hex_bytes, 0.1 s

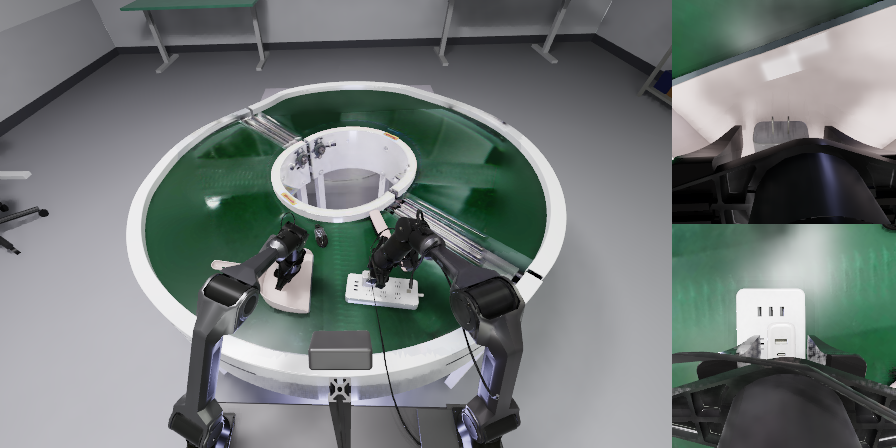R 79 756 500, -40 91 7, 15 -2 99, 47. L -179 811 553, -34 94 11, -34 -1 -94, 72. Camera 837, -2 73 68, 100 3 0

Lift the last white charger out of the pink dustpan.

8178027918008008006F48037FD80D80080080022D
